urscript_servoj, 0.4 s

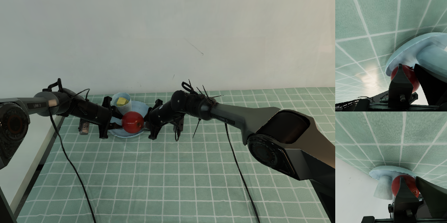R joints 38 140 -109 39 33 102, 425 132 37, 22 62 -75, -97 14 -18, 30. L joints 4 119 -73 -51 44 -44, 438 224 37, 31 -48 -82, 93 -1 36, 31. Camera 10 33 570, 67 3 -75, 0 -100 -4
servoj([0.6710, 2.4435, -1.9093, 0.6827, 0.5744, 1.7783]) # right
rq_move(178) # right
servoj([0.0775, 2.0856, -1.2752, -0.8879, 0.7710, -0.7688]) # left
rq_move(176) # left

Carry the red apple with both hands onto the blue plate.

servoj([0.6601, 2.4106, -1.8362, 0.7319, 0.5339, 1.7210]) # right
rq_move(180) # right
servoj([0.1025, 2.0917, -1.2816, -0.9037, 0.8105, -0.7447]) # left
rq_move(177) # left
